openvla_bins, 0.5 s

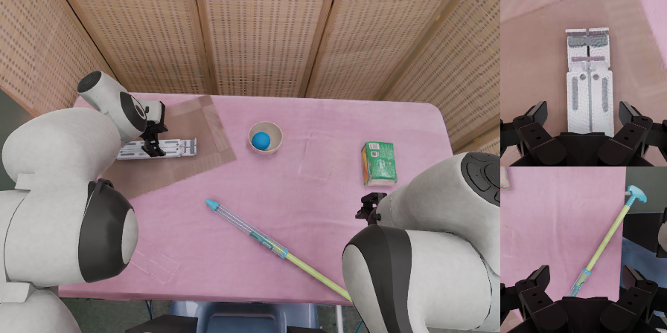R 235 150 559, -2 42 91, -5 91 -42, 85. L -294 -85 922, 24 34 91, 3 93 -36, 85. Camera 869, 1 -39 -92

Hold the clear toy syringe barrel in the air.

128 128 128 128 128 128 255 201 184 86 132 130 170 255
